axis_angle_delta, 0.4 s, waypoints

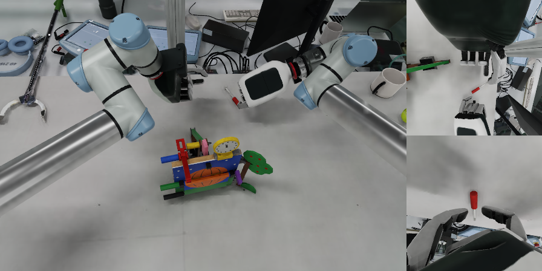R 789 -230 56, 45 23 -86, -43 90 1, 24, tips 25 110 202, 29 146 205, 11 102 144, -14 105 142, -31 108 141. L 813 -77 157, 28 -93 -25, 11 29 -95, 24, tips -29 101 210, -31 139 211, -15 98 148, 10 103 143, 26 109 141. Camera 189 -13 804, 52 -6 -85, -5 -100 4

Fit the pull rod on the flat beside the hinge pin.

right position: 1.9 0.5 -4.7; rotation: -0.14 -0.38 -0.91 1.4; gripper: 3.0; thumb: 0.0 0.1 0.0; index: 0.0 -0.1 0.0
left rotation: 0.63 -0.68 0.38 0.1; gripper: 3.0; thumb: 0.0 0.0 0.0; index: 0.0 0.0 0.0; middle: 0.0 0.0 0.0; ring: 0.0 0.0 0.0; little: 0.0 0.0 0.0
